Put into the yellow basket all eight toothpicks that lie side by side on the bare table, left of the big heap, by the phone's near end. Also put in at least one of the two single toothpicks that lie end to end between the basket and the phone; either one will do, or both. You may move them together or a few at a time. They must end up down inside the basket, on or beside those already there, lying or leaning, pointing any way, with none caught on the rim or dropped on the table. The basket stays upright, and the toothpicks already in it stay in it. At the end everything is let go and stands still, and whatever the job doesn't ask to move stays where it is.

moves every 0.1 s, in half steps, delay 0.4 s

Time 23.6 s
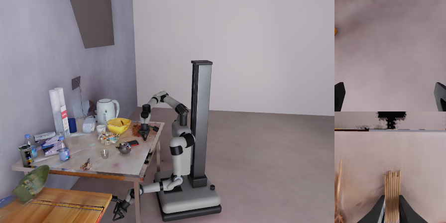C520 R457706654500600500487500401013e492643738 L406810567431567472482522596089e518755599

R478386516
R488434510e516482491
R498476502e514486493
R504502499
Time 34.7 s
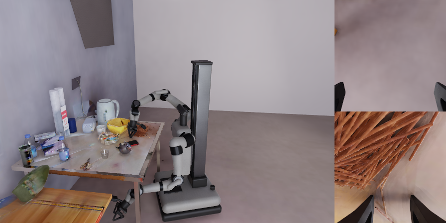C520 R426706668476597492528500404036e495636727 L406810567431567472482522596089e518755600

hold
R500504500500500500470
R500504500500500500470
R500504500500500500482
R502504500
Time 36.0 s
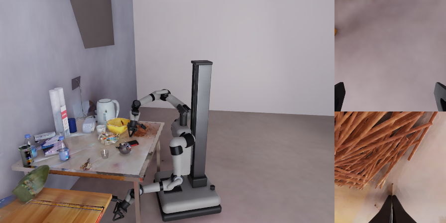C520 R427706668477597491529498404001e496635726 L406810567431567472482522596089e518755600

R498406500502500502505
R498406502502498502505
R498438498500498502505
R499474496500498502505
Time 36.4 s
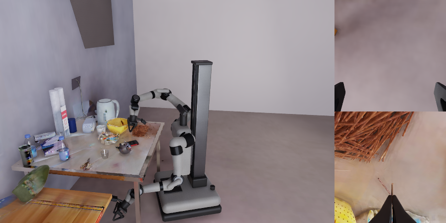C520 R427691668477597492528499404001e498633724 L406810567431567472482522596089e518755600

R503498496502500500505
R500498498502500500505
R500498500502500500505e497502505
R500498500502500502505e496502507
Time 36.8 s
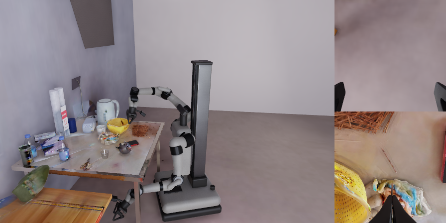C520 R426678668476597491528498404001e499631720 L406810567431567472482522596089e518755600

R502498498500498500505
R500496502498500500505
R500498502500500500505
R500498500500500500505
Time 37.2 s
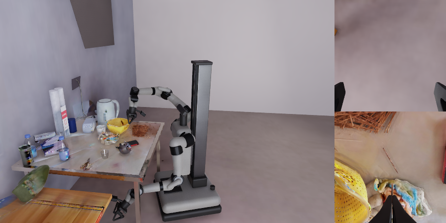C520 R426678668476597493528500404001e499631720 L406810567431567472482522596089e518755600

R500498500500500500505
R483486523498512498505
R468476547499524494505
R466478548501524496505
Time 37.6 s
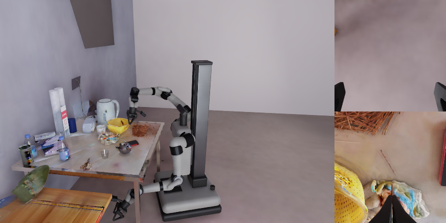C520 R427679668476597493529500404001e498631721 L406810567431567472482522596089e518755600

R472492537501524494505
R478496528500526490505
R467500542500534490505
R463502550500536490505
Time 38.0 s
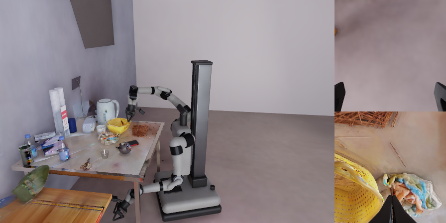C520 R421673676477597494515497401001e497632720 L406810567431567472482522596089e518755600

R463506550500536490505
R463506550500534490505
R466508548500534488505
R469510545500536488505
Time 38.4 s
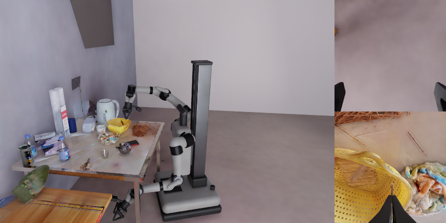C520 R416673683483598497495496400001e495633719 L406810567431567472482522596089e518755600

R472520535500534490505
R476524528500532490505
R482546519500526492505
R486568518500522492505
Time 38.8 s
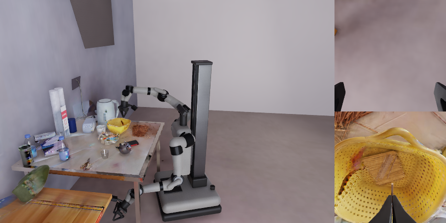C520 R409674694490599500469497405001e491636719 L406810567431567472482522596089e518755600

R489570512499516494505
R495544505501508496505
R498534502500508498505
R498534500500508500505
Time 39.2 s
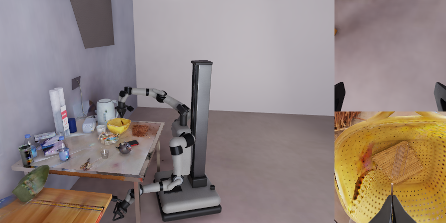C520 R405681699495600500451498413001e488638720 L406810567431567472482522596089e518755600

R500536500500506498505e502498492
R500526500500506500505e502498490
R500518492500504500505
R497508485498502502505
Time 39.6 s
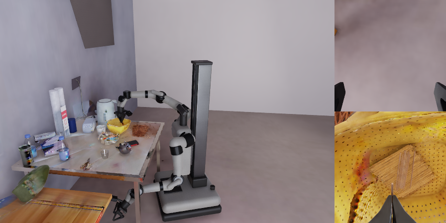C520 R404691700498600500445499416001e487639720 L406810567431567472482522596089e518755600

R500512488498500502505
R500516490500502500505
R501516496502502500505
R499512496500502500505
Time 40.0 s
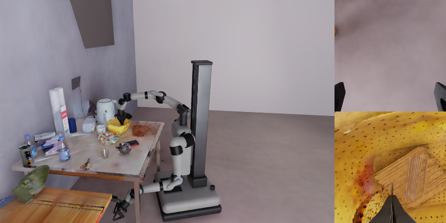C520 R404695702499600501441500419001e487639720 L406810567431567472482522596089e518755600

R501508494500500500505
R499504496500500500505
R499504496500500500505
R499502496500500500505
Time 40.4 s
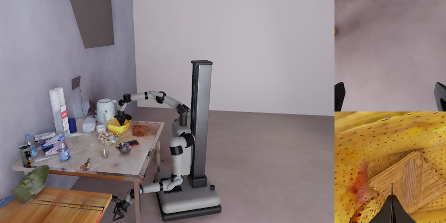C520 R404698701500600500440500420001e487639720 L406810567431567472482522596089e518755600

R499500496502500500505
R499500496502500500505
R501500496500498500505
R500502498500500500505
R500500500500500500505
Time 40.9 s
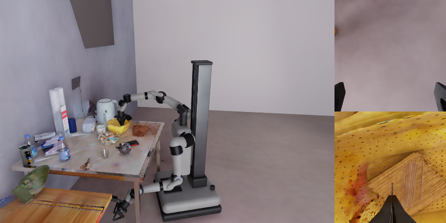C520 R404698701499600500440500420001e487639720 L406810567431567472482522596089e518755600

R500500500500500500505
R500500498500500500505
R500500498500500500505
R500500498500500500536
R500500498500500500536
R500502500500500500524
R500502500500500500506
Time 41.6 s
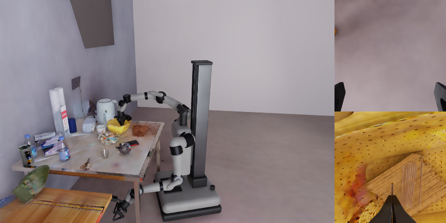C520 R404698700500600500440500420001e487639720 L406810567431567472482522596089e518755600

hold
hold
hold
R506454501
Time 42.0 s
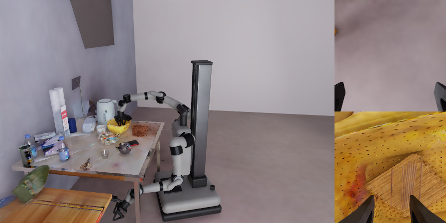C520 R404698700500600500440500420035e487639720 L406810567431567472482522596089e518755600

R512410502
R514376503
R513368507
R510424510
R503474507
hold
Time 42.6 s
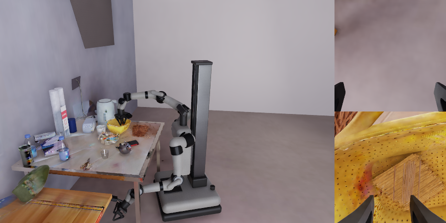C520 R406683699500600500440500420035e489637719 L406810567431567472482522596089e518755600

R502504502
R501500504
R501500504
Re500500508
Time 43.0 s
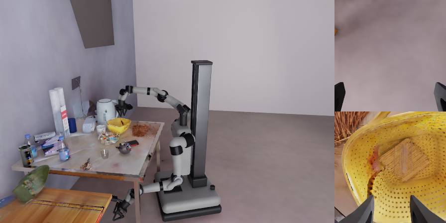C520 R407675700498600500440498420035e491636717 L406810567431567472482522596089e518755600

Re502500511
Re502500511
Re502500511
Re502500511
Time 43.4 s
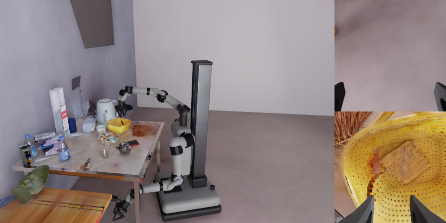C520 R407675700499600500440499420035e490636717 L406810567431567472482522596089e518755600

Re502500511
Re502500511
Re502500511
Re502500511
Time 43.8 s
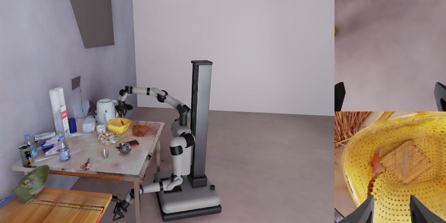C520 R407675700499600500440499420035e490636717 L406810567431567472482522596089e518755600

Re502500511
Re502500511
Re502500511
Re502500511
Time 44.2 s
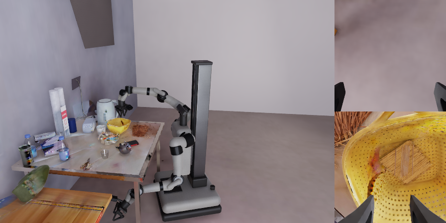C520 R407675700499600500440500420035e490636717 L406810567431567472482522596089e518755600

Re502500511
Re502500511
Re502500511
Re502500511
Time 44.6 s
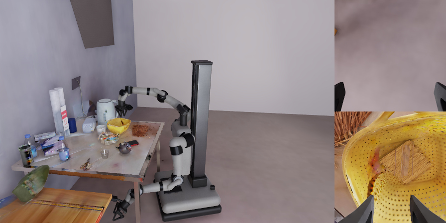C520 R407675700499600500440500420035e490636717 L406810567431567472482522596089e518755600

done
